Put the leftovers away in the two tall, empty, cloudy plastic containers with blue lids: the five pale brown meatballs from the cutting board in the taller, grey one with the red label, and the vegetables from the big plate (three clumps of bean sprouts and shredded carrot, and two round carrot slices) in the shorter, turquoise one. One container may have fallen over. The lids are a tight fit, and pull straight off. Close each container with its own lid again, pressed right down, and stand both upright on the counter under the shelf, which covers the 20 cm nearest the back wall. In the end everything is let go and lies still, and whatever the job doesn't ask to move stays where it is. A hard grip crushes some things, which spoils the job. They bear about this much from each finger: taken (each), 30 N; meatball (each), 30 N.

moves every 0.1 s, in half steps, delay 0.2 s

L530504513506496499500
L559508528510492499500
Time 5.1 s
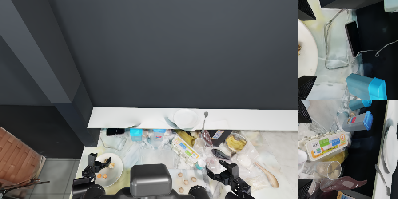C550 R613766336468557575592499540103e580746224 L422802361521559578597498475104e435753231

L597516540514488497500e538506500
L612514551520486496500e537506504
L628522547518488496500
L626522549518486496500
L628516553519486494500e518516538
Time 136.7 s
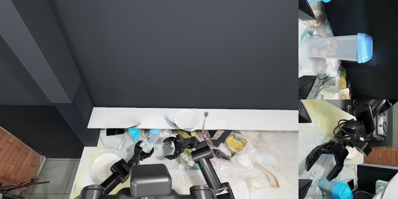C550 R530771358417556500499499600103e606746276 L509802387549534580585500448103e422757273

hold
hold
hold
hold
hold
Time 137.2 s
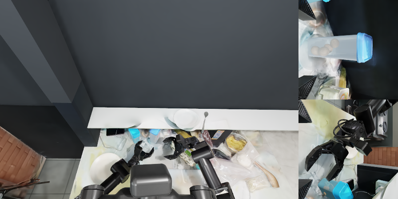C550 R530771358417556500499499600103e606746276 L509802387549534580585499448103e422757273

hold
hold
hold
hold
hold
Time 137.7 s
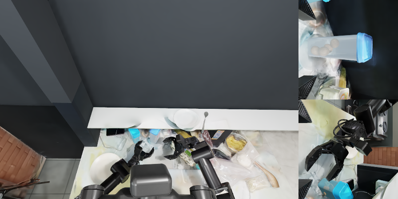C550 R530771358417556500499499600103e606746276 L509802387549534580585499448103e422757273

hold
hold
hold
hold
hold
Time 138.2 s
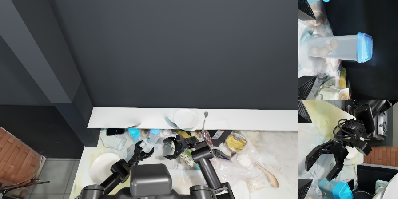C550 R530771358417556500499499600103e606746276 L509802387549534580585499448103e422757273

done
